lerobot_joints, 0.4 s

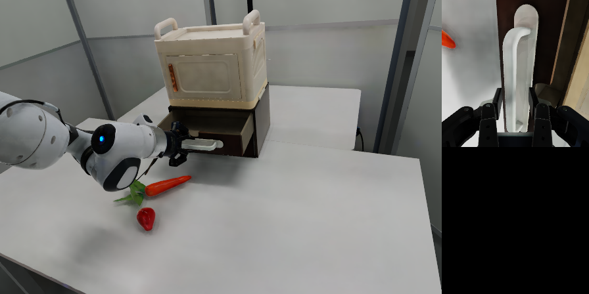R joints -26 15 31 -129 19 200 -121, 722 -1 167, 83 2 -56, 56 14 82, 40. Camera 130 -555 667, 68 49 -55, 52 -85 -13
{"j1.pos": -25.8, "j2.pos": 15.0, "j3.pos": 30.7, "j4.pos": -129.3, "j5.pos": 19.0, "j6.pos": 200.1, "j7.pos": -120.9, "grip.pos": 45}

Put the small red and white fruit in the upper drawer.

{"j1.pos": -27.9, "j2.pos": 4.9, "j3.pos": 31.6, "j4.pos": -133.4, "j5.pos": 21.9, "j6.pos": 187.9, "j7.pos": -115.0, "grip.pos": 53}
